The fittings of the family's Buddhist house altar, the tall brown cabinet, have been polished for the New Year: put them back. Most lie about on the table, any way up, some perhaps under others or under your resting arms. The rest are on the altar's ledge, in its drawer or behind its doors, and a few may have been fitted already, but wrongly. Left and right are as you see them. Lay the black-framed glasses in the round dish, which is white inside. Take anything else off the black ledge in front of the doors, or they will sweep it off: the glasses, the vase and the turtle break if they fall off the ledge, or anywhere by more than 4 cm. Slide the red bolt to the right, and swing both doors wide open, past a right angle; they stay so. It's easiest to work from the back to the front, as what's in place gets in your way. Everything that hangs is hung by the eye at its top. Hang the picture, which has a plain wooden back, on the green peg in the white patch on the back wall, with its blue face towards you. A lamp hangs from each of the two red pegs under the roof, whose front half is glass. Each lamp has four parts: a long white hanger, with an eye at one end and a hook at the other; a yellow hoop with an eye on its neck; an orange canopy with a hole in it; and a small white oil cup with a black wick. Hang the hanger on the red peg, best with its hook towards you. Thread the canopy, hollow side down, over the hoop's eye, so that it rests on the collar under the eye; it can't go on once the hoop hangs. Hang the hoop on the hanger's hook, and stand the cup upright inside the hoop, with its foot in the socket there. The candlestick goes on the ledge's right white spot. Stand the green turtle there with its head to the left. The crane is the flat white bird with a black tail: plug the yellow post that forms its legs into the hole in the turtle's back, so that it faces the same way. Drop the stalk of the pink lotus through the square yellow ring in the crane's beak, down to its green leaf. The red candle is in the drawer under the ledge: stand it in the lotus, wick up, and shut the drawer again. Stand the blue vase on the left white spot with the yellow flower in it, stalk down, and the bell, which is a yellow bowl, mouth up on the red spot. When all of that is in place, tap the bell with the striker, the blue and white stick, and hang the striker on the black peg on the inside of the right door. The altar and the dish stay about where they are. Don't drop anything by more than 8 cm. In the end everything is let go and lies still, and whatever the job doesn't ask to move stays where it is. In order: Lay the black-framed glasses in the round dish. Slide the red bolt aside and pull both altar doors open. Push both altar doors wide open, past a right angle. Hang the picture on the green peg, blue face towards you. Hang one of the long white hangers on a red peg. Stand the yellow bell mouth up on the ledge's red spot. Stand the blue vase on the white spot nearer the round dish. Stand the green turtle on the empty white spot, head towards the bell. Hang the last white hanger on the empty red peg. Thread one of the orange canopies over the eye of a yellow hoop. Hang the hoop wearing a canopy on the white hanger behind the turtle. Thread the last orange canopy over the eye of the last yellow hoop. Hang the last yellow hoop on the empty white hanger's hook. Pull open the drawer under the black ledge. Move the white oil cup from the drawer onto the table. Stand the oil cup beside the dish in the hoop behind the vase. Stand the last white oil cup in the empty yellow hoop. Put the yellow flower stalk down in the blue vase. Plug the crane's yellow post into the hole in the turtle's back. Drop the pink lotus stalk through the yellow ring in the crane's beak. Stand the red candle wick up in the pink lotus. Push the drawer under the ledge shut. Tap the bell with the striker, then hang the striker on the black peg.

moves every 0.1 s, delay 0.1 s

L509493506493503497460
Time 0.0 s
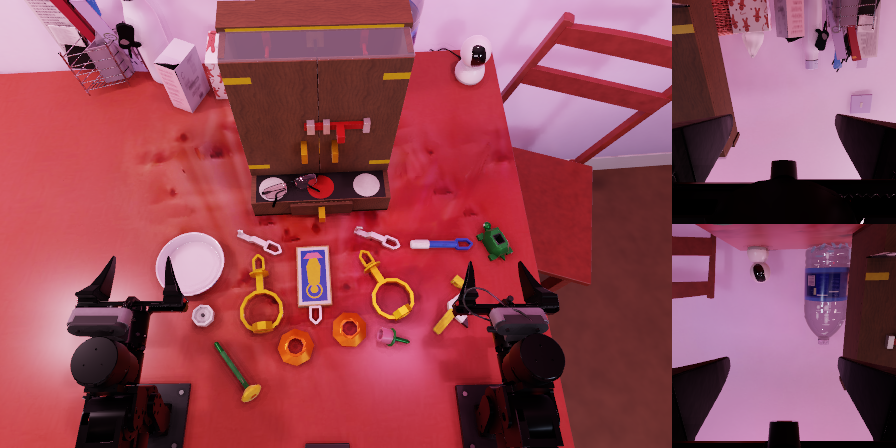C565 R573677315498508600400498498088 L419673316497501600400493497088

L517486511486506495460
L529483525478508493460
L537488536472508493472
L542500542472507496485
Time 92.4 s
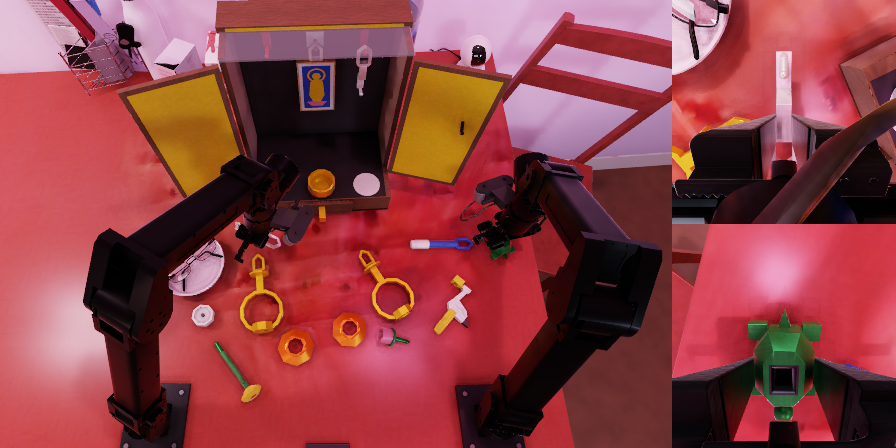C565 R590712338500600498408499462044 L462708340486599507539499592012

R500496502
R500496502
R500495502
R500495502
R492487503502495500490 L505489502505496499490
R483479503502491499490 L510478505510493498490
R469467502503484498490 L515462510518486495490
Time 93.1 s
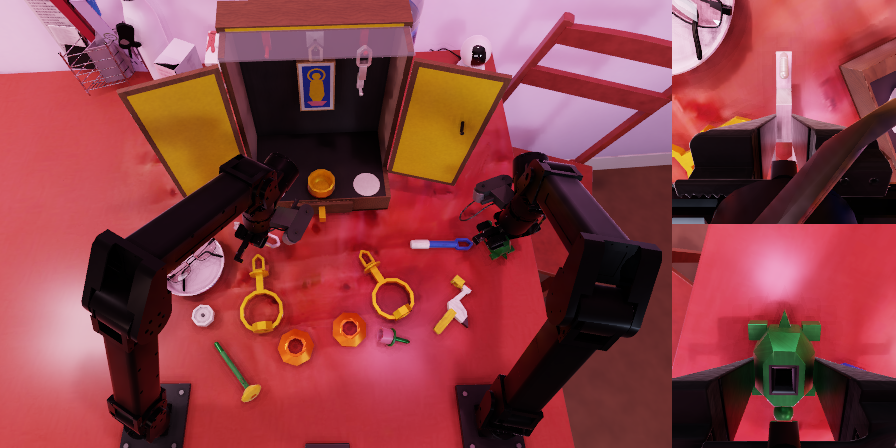C565 R589710338500600498409499460044 L462706340486599509537497593012

R460460501503479497490 L518453515525480493490
R456460495502476497490 L516453520528477489490
R455464490501475497490 L515458522528476487490
R454470483500473497490 L510464524526475484490
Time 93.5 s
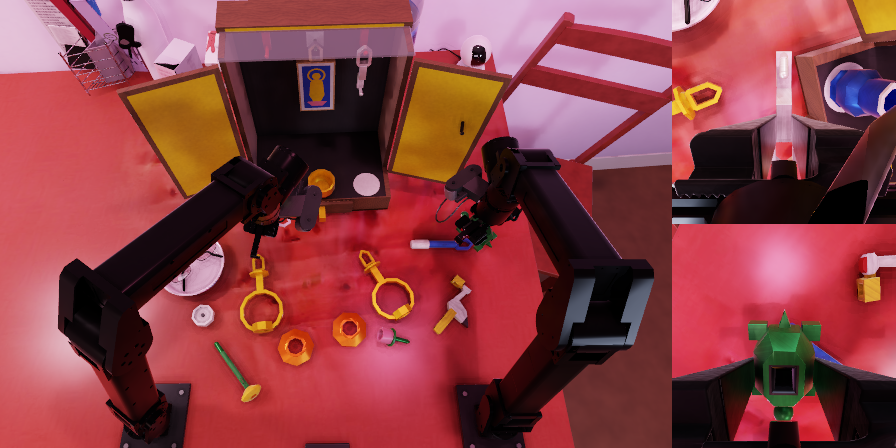C565 R574698338503600502423504436044 L468690344490593534515467593012

R453474479499471496490 L510466525526476482490
R451482478498468496490 L509466528526476480490
R450489479497466495490 L509465529526477479490
R449496494498467496490 L507466530526478477490
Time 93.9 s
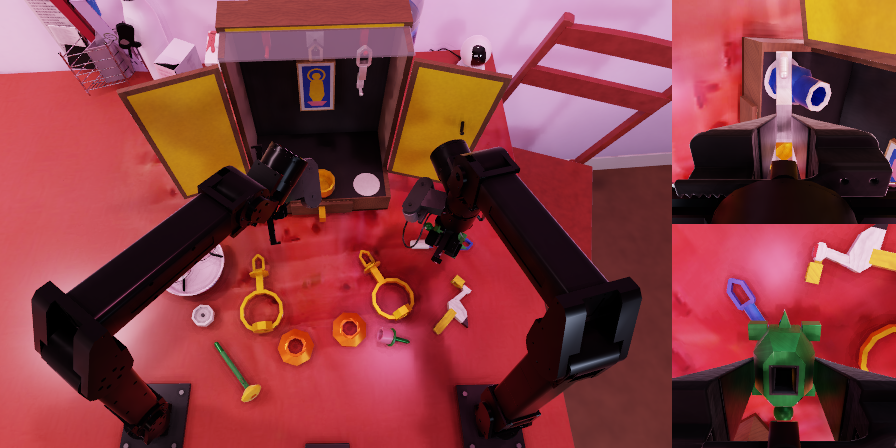C565 R555691330507600501453504412044 L471678352495581559481442579012

R450501509499469497490 L506464530526478476490
R456503528502475498490 L506462530526479474490
R461501538503480500490 L505461529526480473490
R467498546505486502490 L504460528526481472490
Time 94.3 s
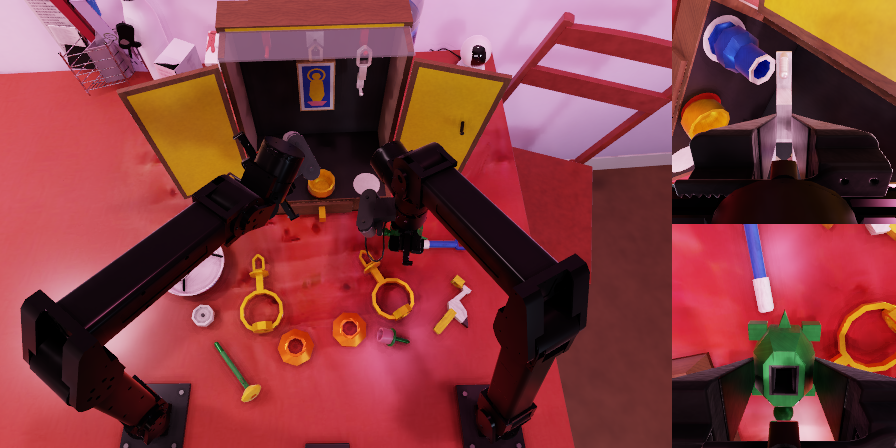C565 R537692333509600502485503401044 L473669361497564576451432555012

R471498548506489503490 L502459527526481472490
R475497549507491503490 L501457526525482471490
R478496551507491504490 L500458525525483470490
R484496543506493504490 L499459522525484469490
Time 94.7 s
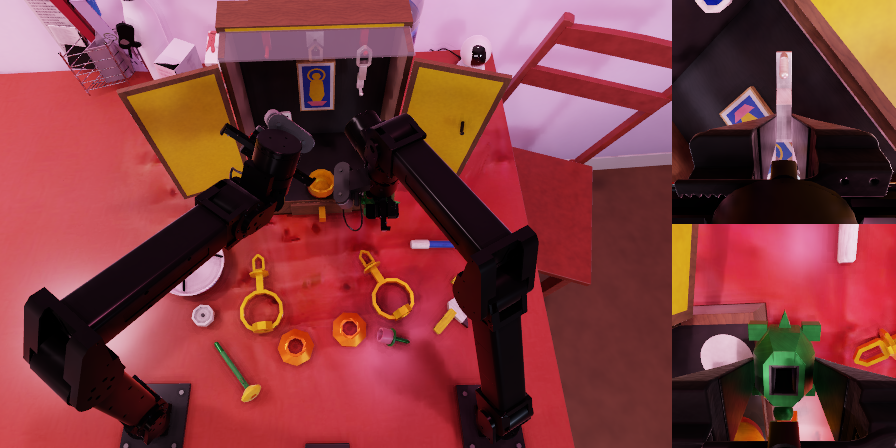C565 R525692352505599511500511401044 L474657371496541591422441523012

R490497534505495503490 L498457521525484468490
R495497516502497502490 L498458519524485468490
R497498504 L498459517524486467490
R498497499 L498464512521489472490
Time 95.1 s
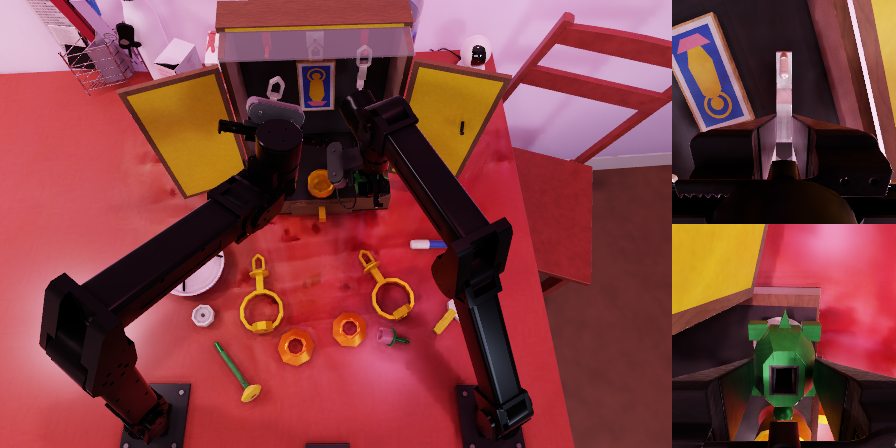C565 R521693366501598518506517402044 L474643379488515598404474492012

R498496501 L498470508518491477490
R498496501 L499481503511495486490
R498497501 L499489500506497492490
R498498500 L499493500503498496490
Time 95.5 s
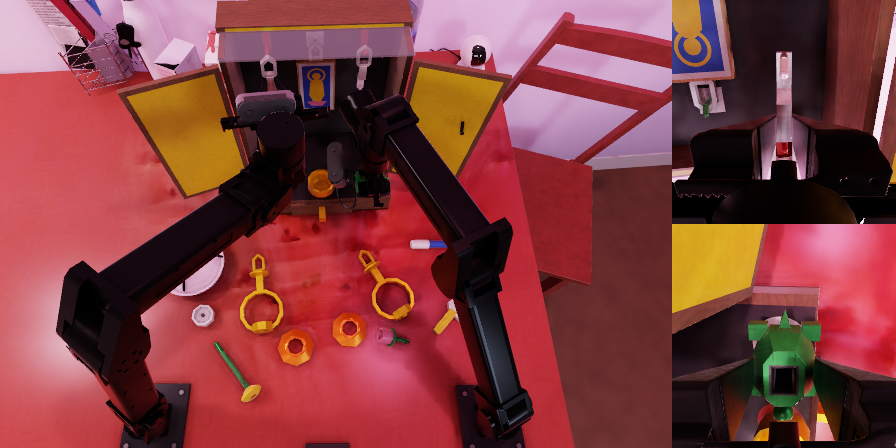C565 R521692366501598517506517402044 L474636383481503598402497481012

R498498501 L499493500503498497490
R498498501 L499494499503499497490
R499498501 L499494499502499497490
L499495499502499497490
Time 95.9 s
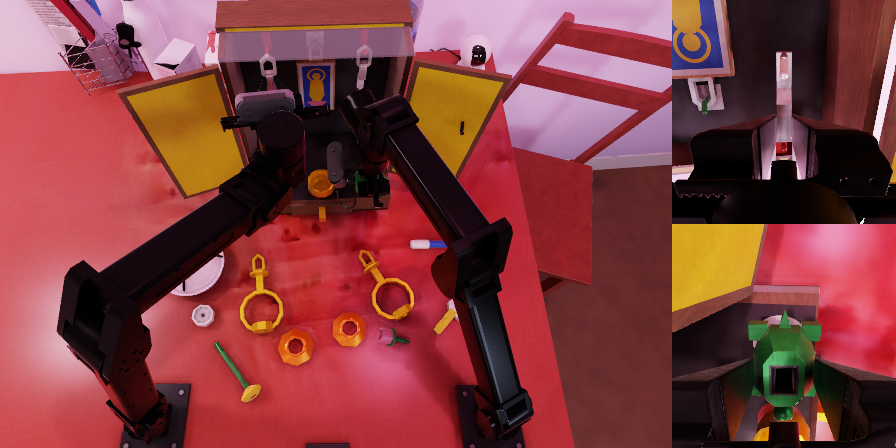C565 R520692366501598517506517402044 L474636383481502598402499481012

R499498500 L499495499502499498490
R499498500 L500494499503499498490
R499498500 L499494499503499498490
R499498500 L499494499502499498490
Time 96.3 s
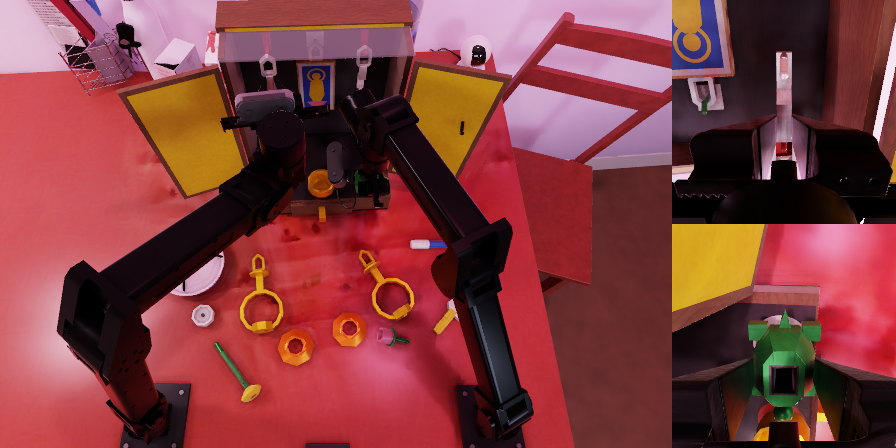C565 R520692366501598517506517402044 L474636383481502598402499481012

R499498500 L499496499
R499498500 L499496499
L499495499502499498490
R499498500 L499495499502499498490
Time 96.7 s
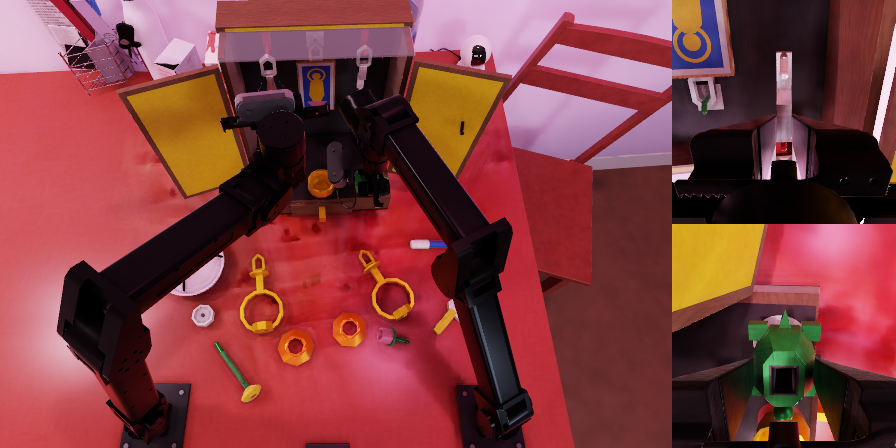C565 R520692366501598517506517402044 L474636383481502598402499481012

L500494499502499498490
R499498500 L499495499502499498490
L499495499502499498490
L499494499502499498490
L499494499502499498490
L499494499502499498490
L499494499502499498490
L499494499502499498490
L499495499502499498490
L499495499502499498490
L499493502503499498490
L498492504505499498490
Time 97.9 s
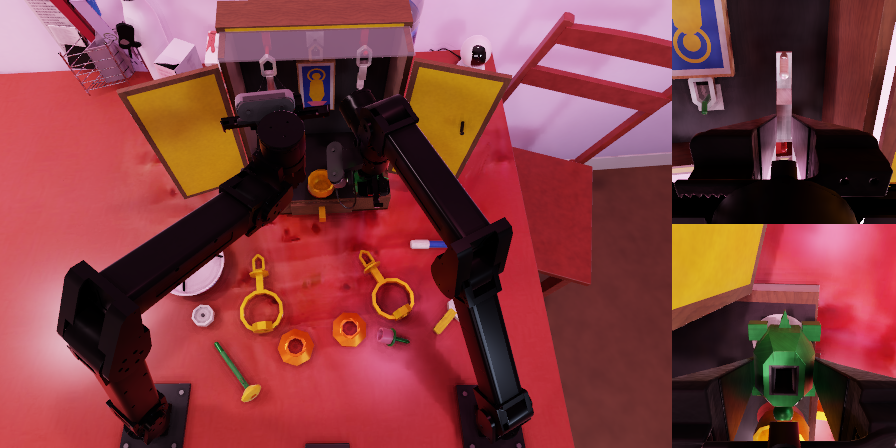C565 R520692366500599517506517402044 L474636383481502598402499481012

L497493505505499499490
L498495506503499499490
L499497507
L499497507
